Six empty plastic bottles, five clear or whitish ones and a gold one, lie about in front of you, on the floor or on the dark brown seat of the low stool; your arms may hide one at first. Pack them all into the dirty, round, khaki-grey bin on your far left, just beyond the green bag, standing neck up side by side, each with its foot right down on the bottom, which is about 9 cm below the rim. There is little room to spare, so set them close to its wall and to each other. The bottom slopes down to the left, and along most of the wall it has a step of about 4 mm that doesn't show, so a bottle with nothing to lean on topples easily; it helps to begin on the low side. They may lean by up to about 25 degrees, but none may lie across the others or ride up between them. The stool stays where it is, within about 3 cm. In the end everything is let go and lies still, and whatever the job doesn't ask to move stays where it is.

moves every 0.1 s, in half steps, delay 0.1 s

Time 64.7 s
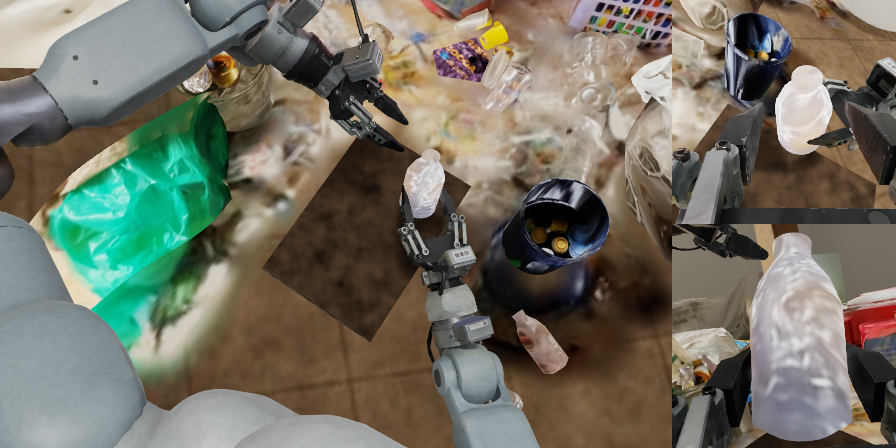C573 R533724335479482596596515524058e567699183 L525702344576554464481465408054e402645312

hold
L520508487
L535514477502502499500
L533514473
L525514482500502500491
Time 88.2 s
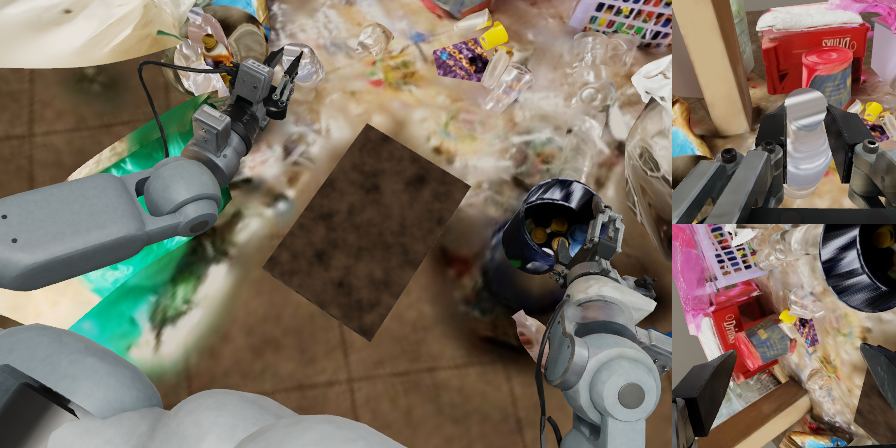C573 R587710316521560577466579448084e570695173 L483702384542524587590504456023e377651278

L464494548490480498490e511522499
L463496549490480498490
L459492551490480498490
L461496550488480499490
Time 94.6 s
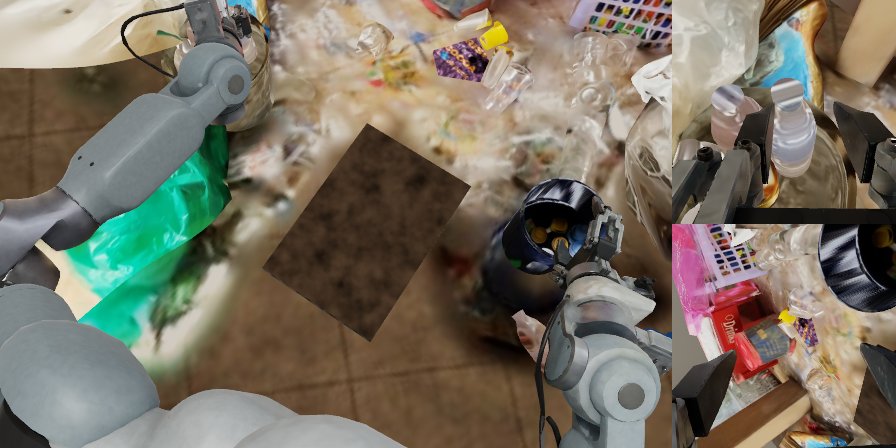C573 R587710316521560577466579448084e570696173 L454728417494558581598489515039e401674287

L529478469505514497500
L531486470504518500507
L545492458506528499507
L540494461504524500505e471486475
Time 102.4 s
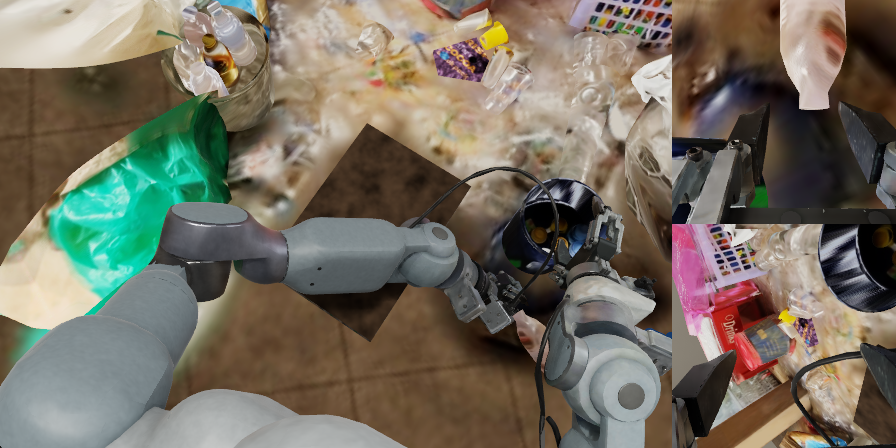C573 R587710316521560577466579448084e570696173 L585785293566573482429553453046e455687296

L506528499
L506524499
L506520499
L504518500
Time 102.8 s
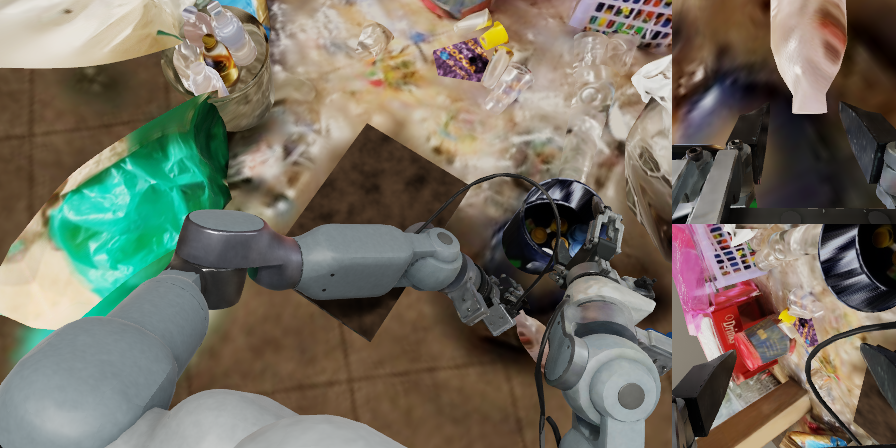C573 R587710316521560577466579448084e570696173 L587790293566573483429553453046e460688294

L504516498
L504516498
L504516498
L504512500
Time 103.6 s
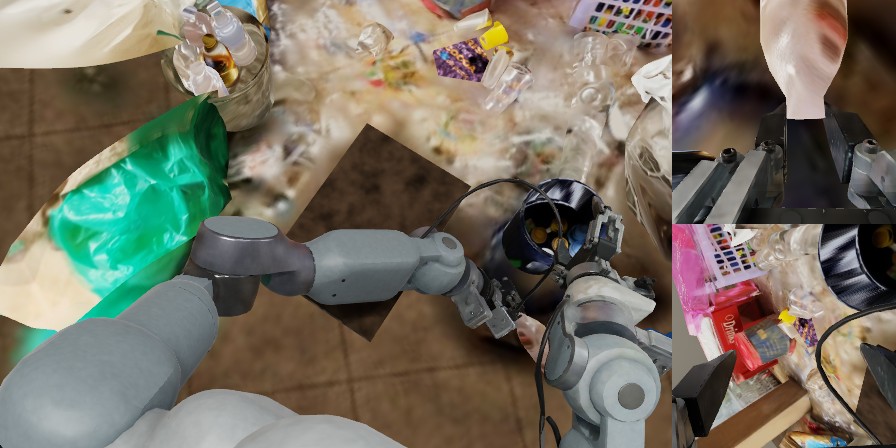C573 R587710316521560577466579448084e570696173 L588794292565574483429552453023e464689292

L499500503502500499479
L499500503502500499479
hold
hold
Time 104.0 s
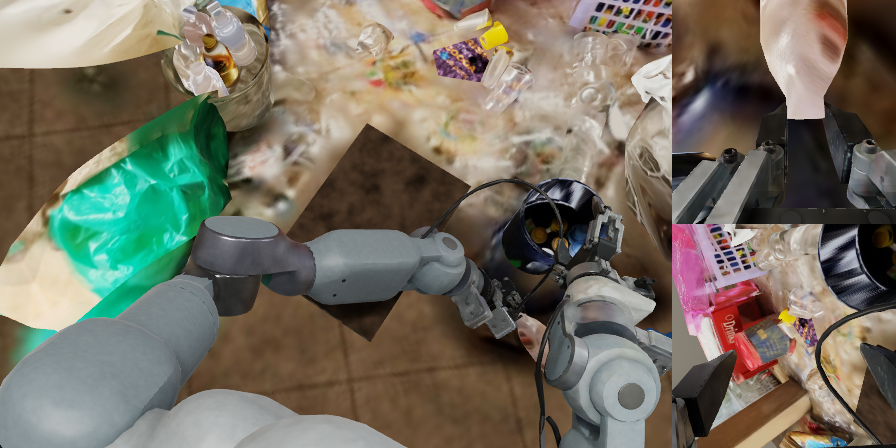C573 R587710316521560577466579448084e570696173 L589794292566573483429553454023e464689292

hold
hold
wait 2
L483474511
L466448525499500503490
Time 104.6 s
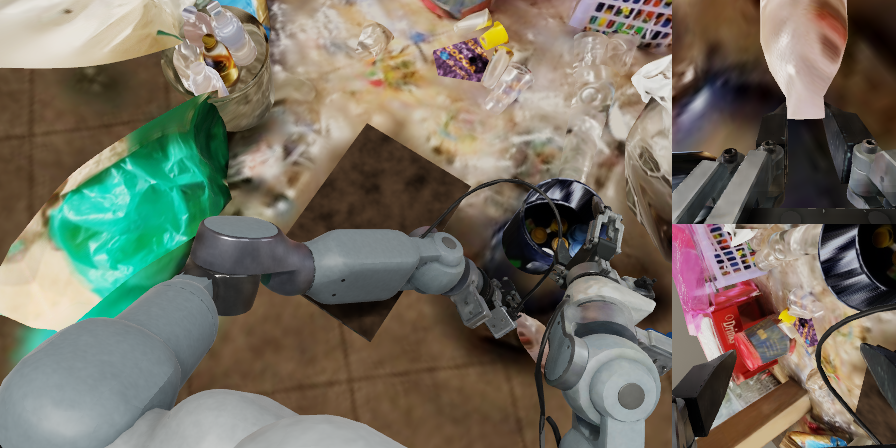C573 R587710316521560577466579448084e570696173 L587793292565574483428553454023e461688294

L450430547500498504490
L449418557501496502490
L439418560502496508490
L435420557502494512490
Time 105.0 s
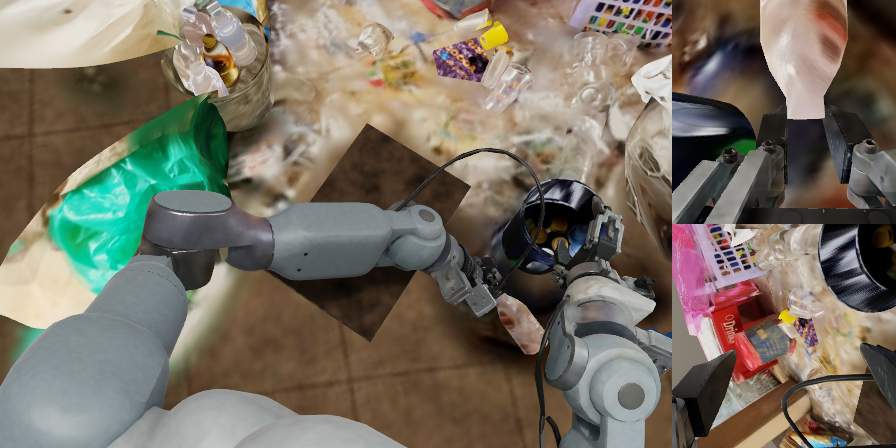C573 R587710316521560577466579448084e570696173 L572782304560578485426547452023e447683301

L444414557505492513490
L439416555506492515490
L437416556504492516490
L438416558506490515490
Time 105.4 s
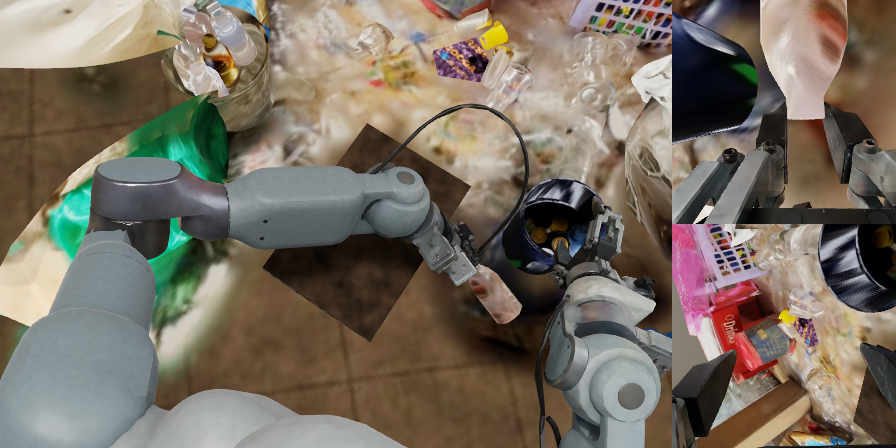C573 R587710316521560577466579448084e570696173 L557767315550586490424539449023e435674308

L438418558508490516490
L438418553508490516490
L439416555510490515490
L435416557510490515490e463460515
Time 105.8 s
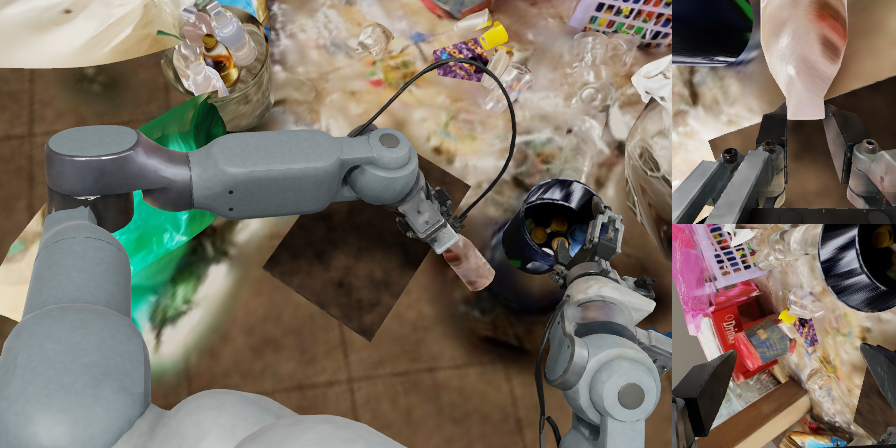C573 R587710316521560577466579448084e570696173 L543753327539592499423532444023e426665313

L434418555513490516490e464460513
L437418556515490515490
L436416554516492514490
L434416555517494516490
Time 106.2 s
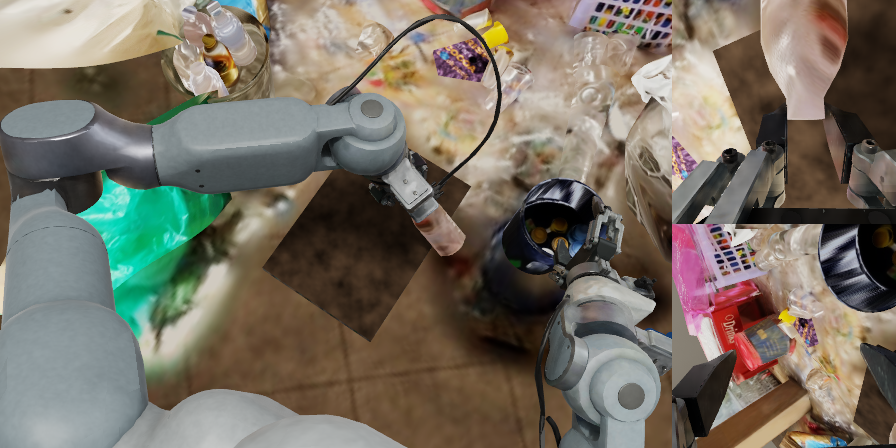C573 R587710316521560577466579448084e570696173 L528738338527596511424528442023e419656316

L432420554520494517490
L433422554522494516490
L430424551523496517490
L428424552523498517490
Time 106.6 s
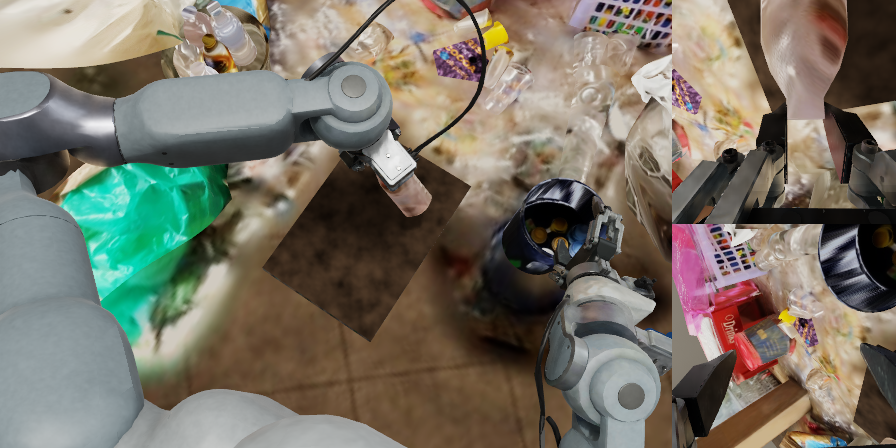C573 R587710316521560577466579448084e570696173 L512723350513596526423527442023e413646318

L426428553524498519490
L424432556525498518490
L437448547522502516490
L443462542519502515490e479456500
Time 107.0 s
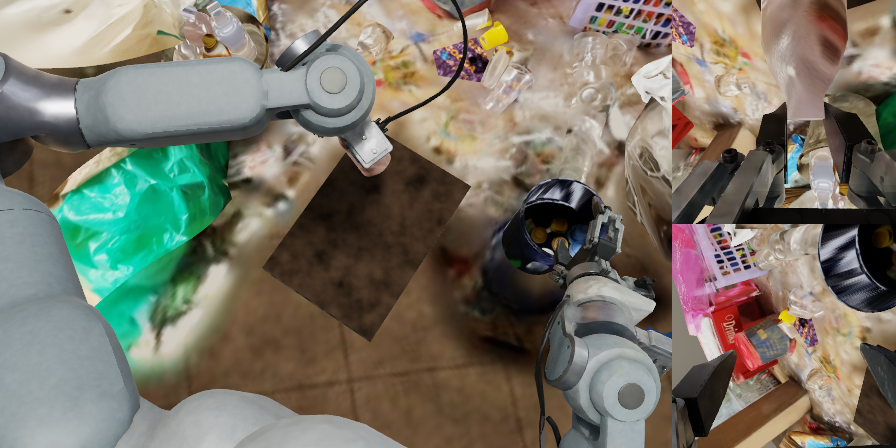C573 R587710316521560577466579448084e570696173 L497710362501591542420526446023e408637319

L449470536516502514490e482458500
L467478527512500510490
L465484528512502510490
L454486538516502514490
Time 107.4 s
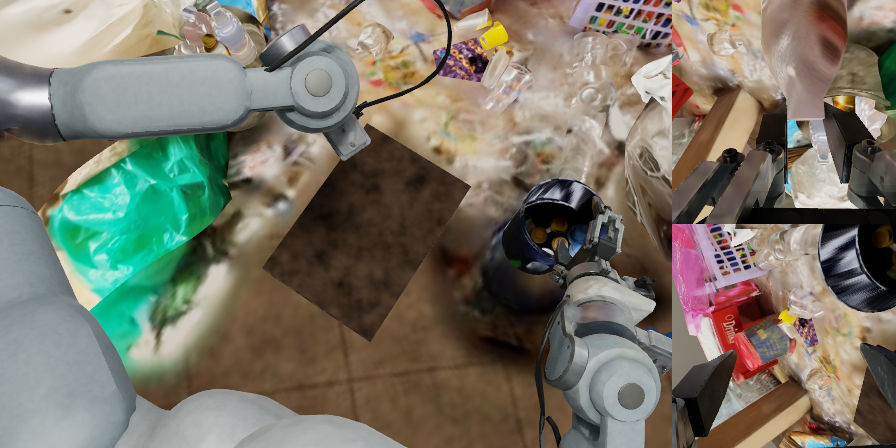C573 R587710316521560577466579448084e570696173 L489706368494586551417525450023e404631318

L442486544517502516490
L466492525510502510490
L464498530512502510490e489480497
L456502541516504514490e489482497
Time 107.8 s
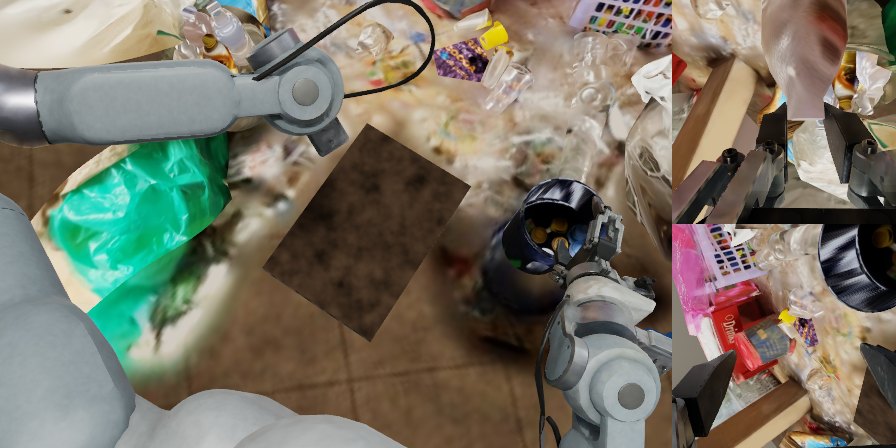C573 R587710316521560577466579448084e570696173 L480704376488579560414522454023e401629316

L440504550518502517490
L464504530510502510490
L464508530510502510490
L457512543515504515490
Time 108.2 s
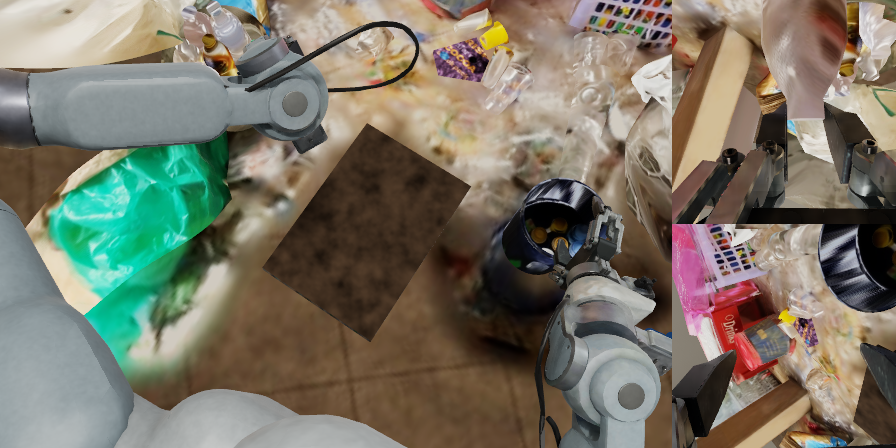C573 R587710316521560577466579448084e570696173 L471704384483571569411519458023e399628315

L444520548515502519490
L463514529509502513490
L466516529508502511490
L461518541511502512490
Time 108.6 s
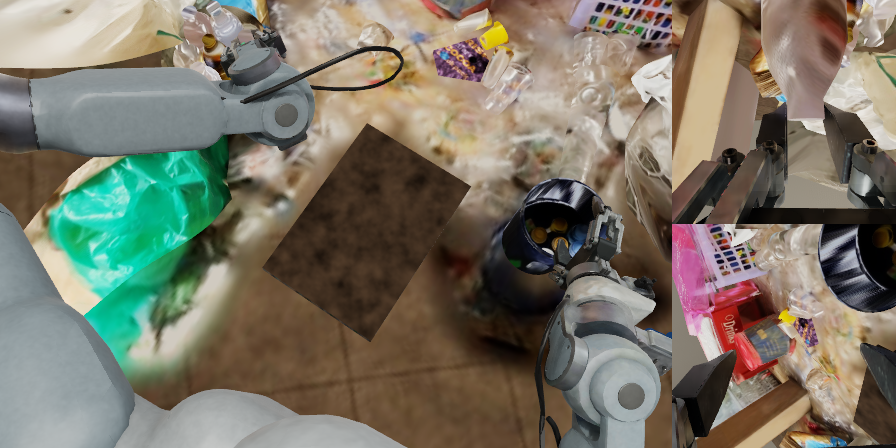C573 R587710316521560577466579448084e570696173 L463706392478562575409514462023e398628314

L452526541509502513490
L462520531507502510490
L470518525504500507490
L477516521
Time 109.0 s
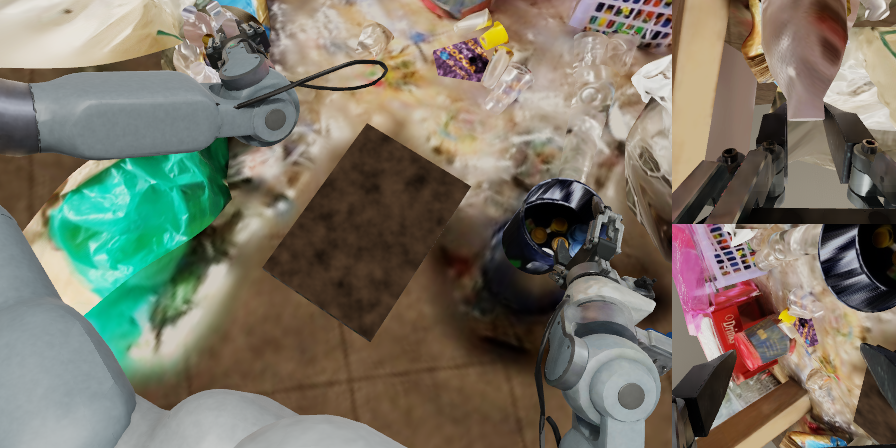C573 R587710316521560577466579448084e570696173 L455711399474556579407509463023e398629314

L483514518
L487512514503500501490
L486510512
L489510508
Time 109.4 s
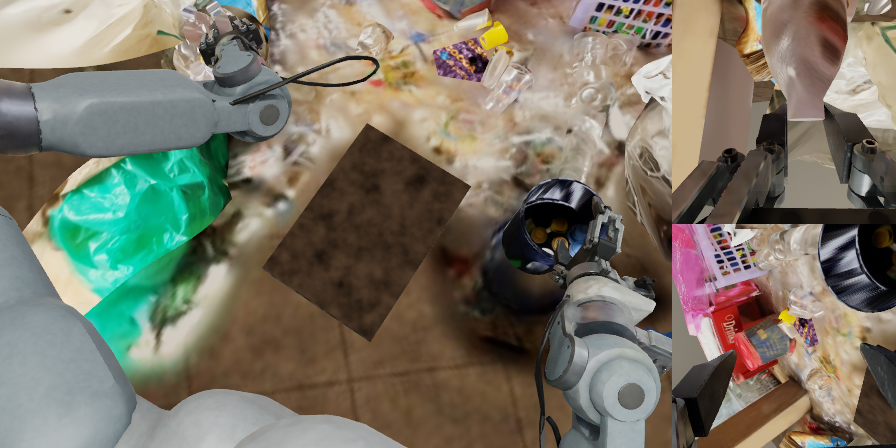C573 R587710316521560577466579448084e570696173 L453713402474555580407509464023e398630314

L490508510
L490508510501500502490
L490508510
L494506506e498512496
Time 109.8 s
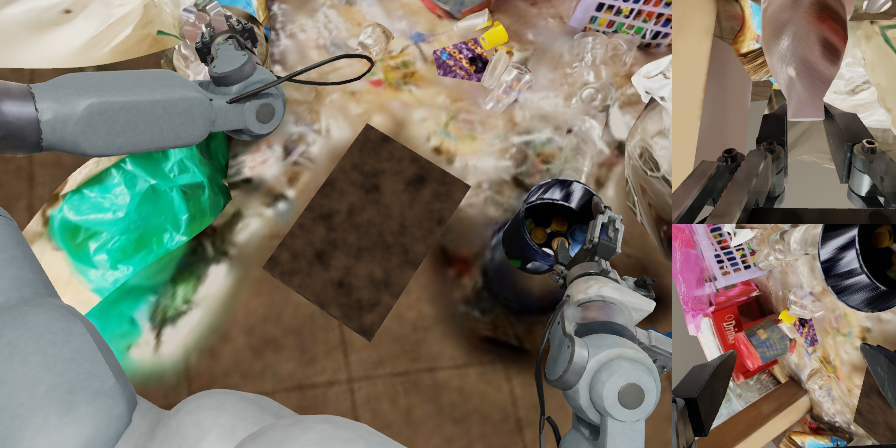C573 R587710316521560577466579448084e570696173 L450714404474554580407508464023e398630313

Le498512496
hold
hold
hold
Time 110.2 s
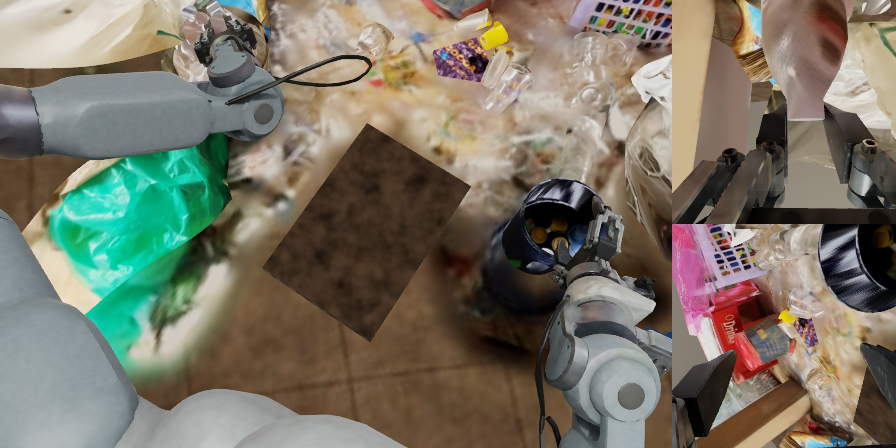C573 R587710316521560577466579448084e570696173 L450715404474554580407508464023e398632313

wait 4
L503528501
L505554502
L509576500
L506578499
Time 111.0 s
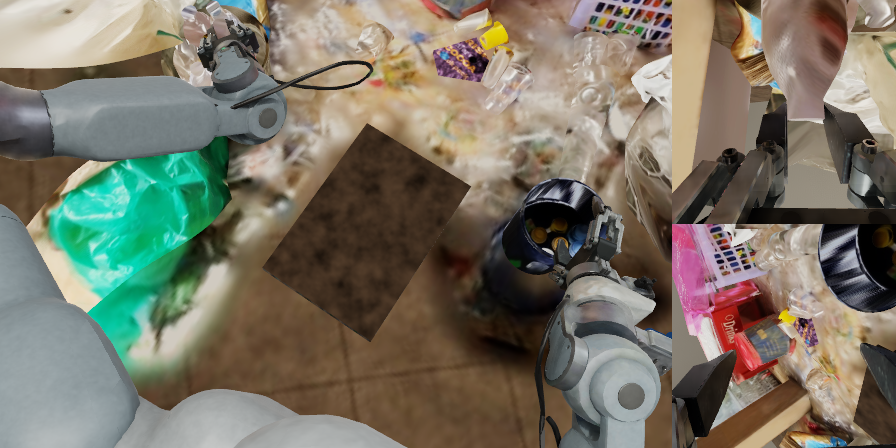C573 R587710316521560577466579448084e570696173 L451723405474554580407509464022e400635314

L503552496
L503546496e511536494
L506546499e510540493
L506542494
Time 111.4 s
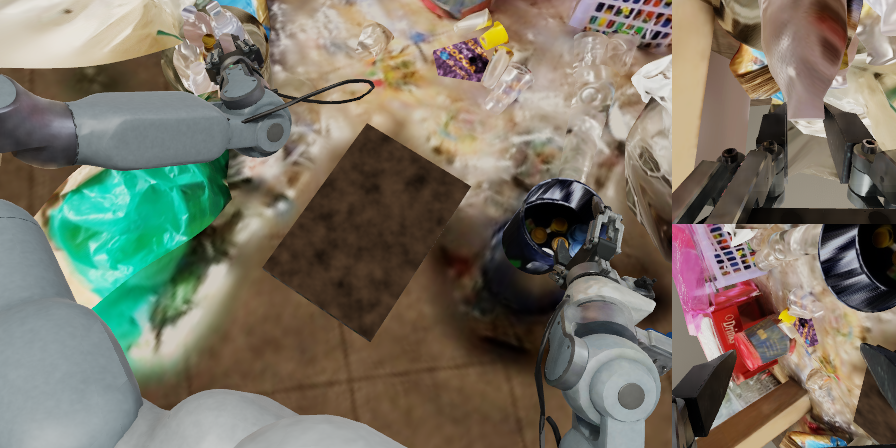C573 R587710316521560577466579448084e570696173 L452733405473554580407508464022e403641315

L504530498
L505526502
L506528499
L505524497e503526489
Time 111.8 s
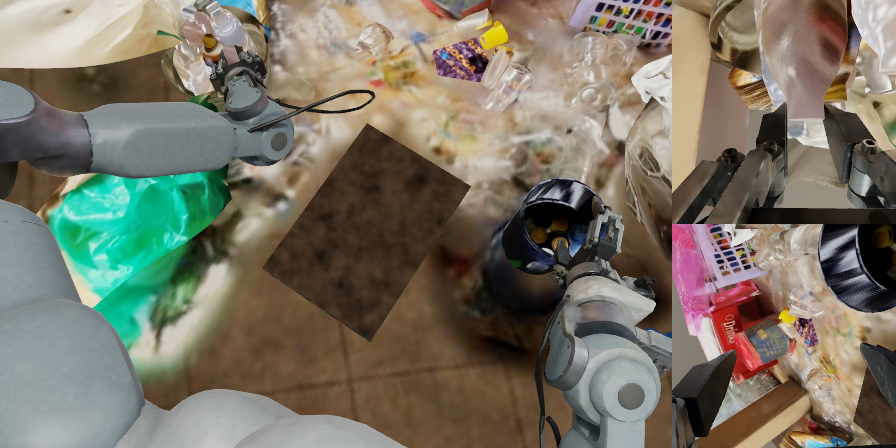C573 R587710316521560577466579448084e570696173 L452739405473554580407508463022e405645314

L504520495e500528487
L503520494
L503514496
L504514498
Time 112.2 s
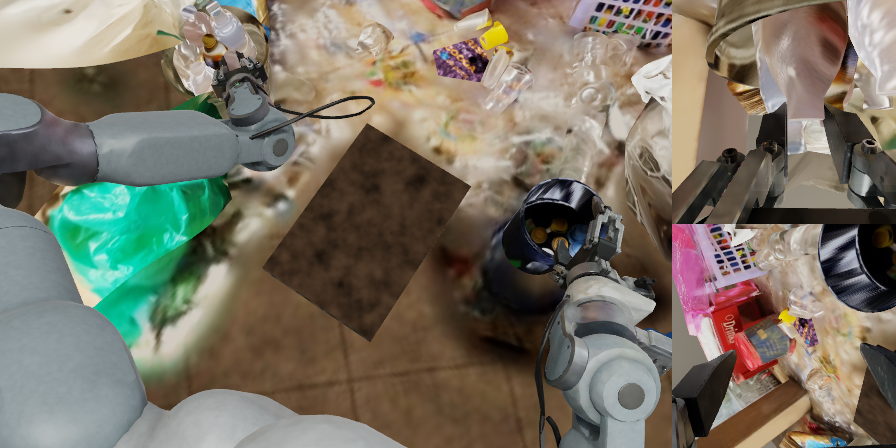C573 R587710316521560577466579448084e570696173 L451742404473554580407508463022e405649312

L504514498
L504516495e501522488
L505510497499500498518e499518489
L504508495497500499517
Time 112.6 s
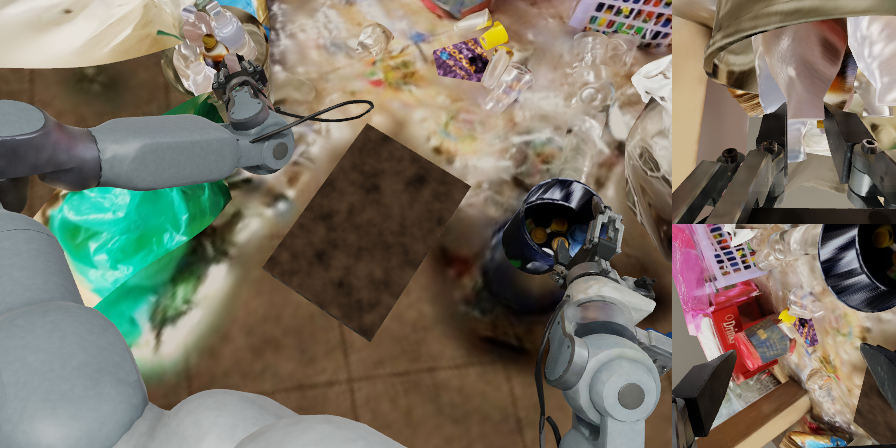C573 R587710316521560577466579448084e570696173 L451744404473554580407508464023e406651312

L504500500500500500515
L504500500500500500505
L506500499
L506500499
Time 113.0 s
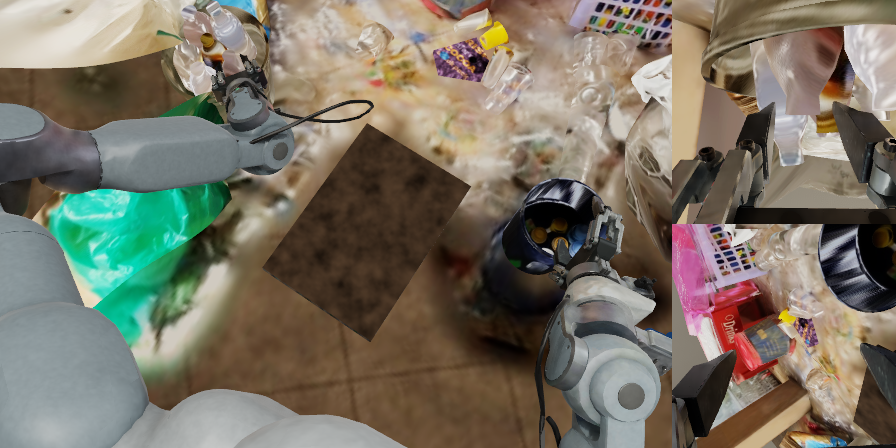C573 R587710316521560577466579448084e570696173 L451744404473554580407508463038e405651311

L504500500
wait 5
L508484480
L515466460
L534450441499508498500
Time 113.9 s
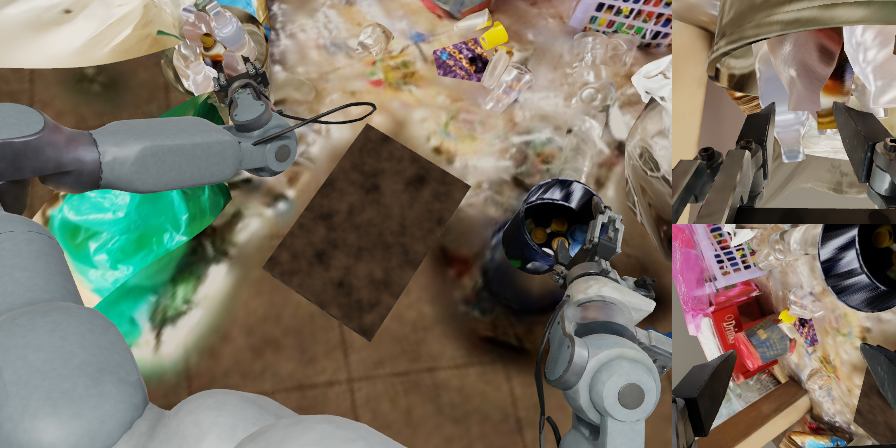C573 R587710316521560577466579448084e570696173 L453741400473554579407507463038e404650311

L547446427499516498500
L557462433499522498532e468494478
L561480445499524498532e477506478
L550490453499522498523
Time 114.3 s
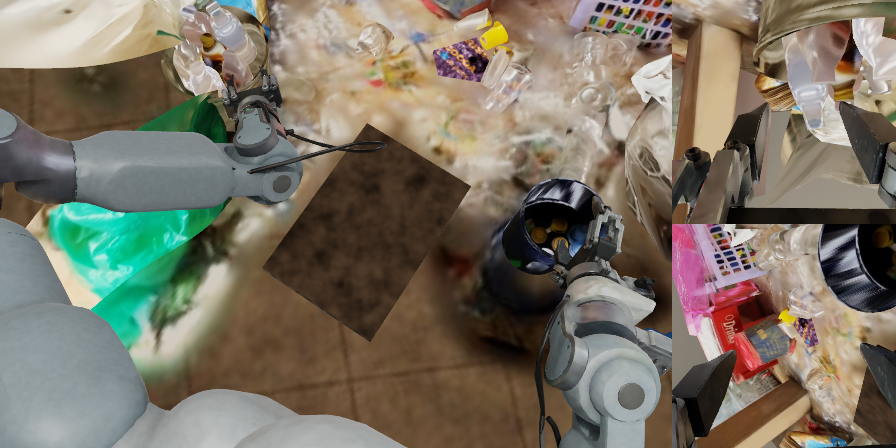C573 R587710316521560577466579448084e570696173 L464733388484555582403508476064e400648309

L531492472500514500507
L525498480500508500500
L525500480500506500500
L529502478500506500500
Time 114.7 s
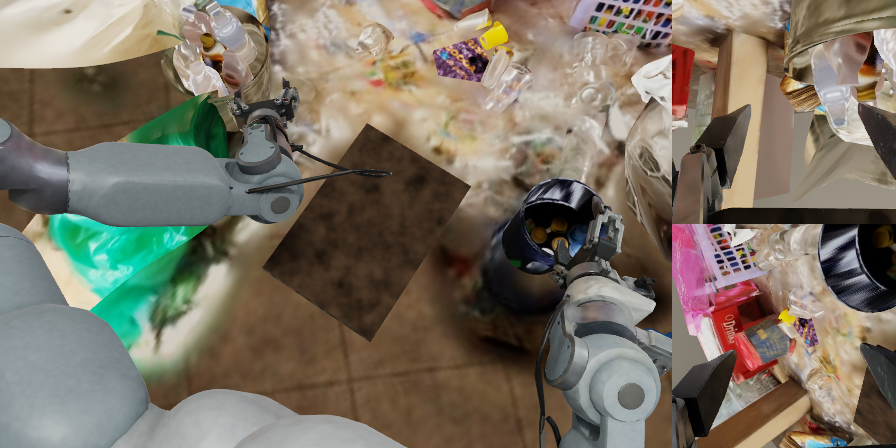C573 R587710316521560577466579448084e570696173 L470732384490554583402508483070e399649307

L525502482498506501500e500518491
L519502485e499518489
L513500491499502498500
L513500491502504499500
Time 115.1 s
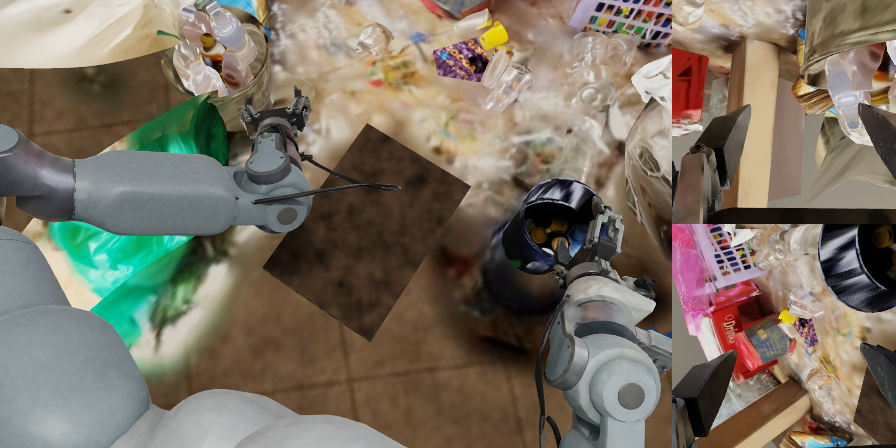C573 R587710316521560577466579448084e570696173 L474732381493555583401508486070e399651307

L513498491
L514502488
L513502491500502500500
L506502494
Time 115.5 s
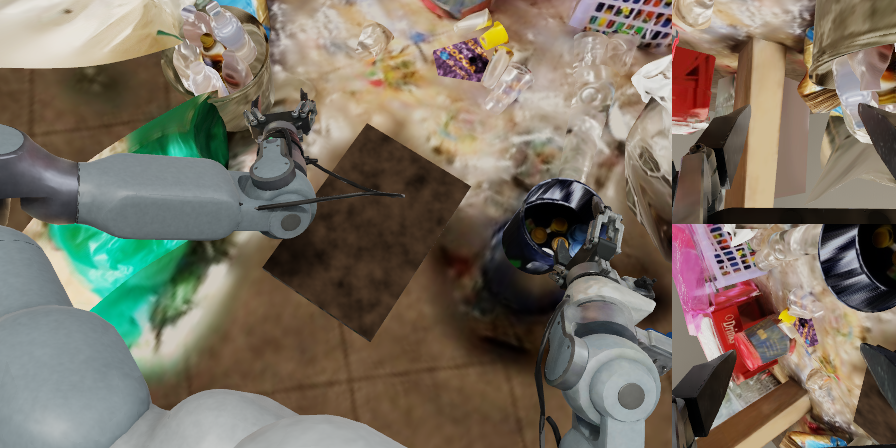C573 R587710316521560577466579448084e570696173 L477732379494554584401508488070e400652307

hold
hold
hold
hold
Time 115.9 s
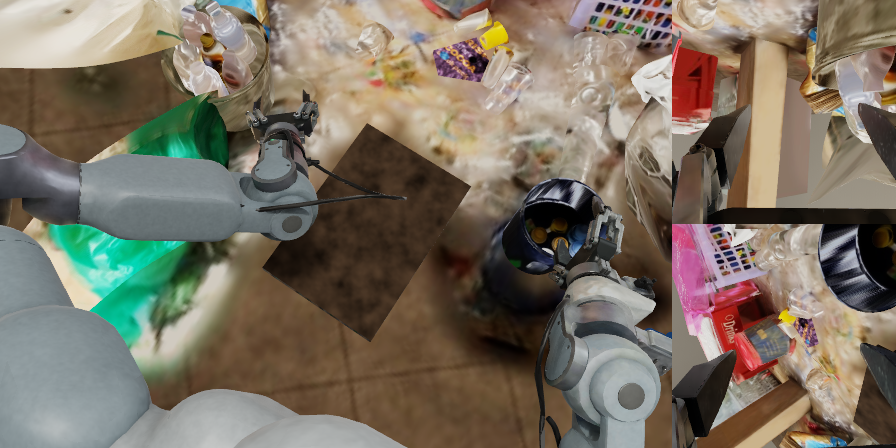C573 R587710316521560577466579448084e570696173 L477732379494554584401508488070e400652307

hold
hold
hold
hold
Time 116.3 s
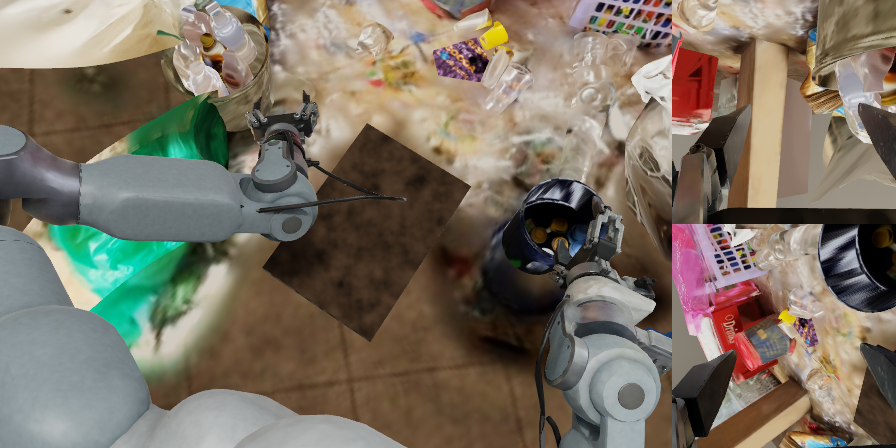C573 R587710316521560577466579448084e570696173 L477732379495554584401508488070e400652307

hold
hold
hold
hold
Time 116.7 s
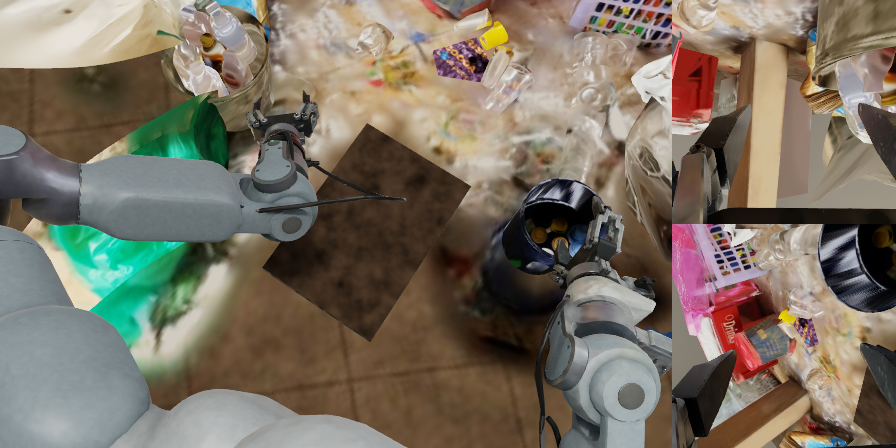C573 R587710316521560577466579448084e570696173 L477732379494554584401508488070e400652307

done
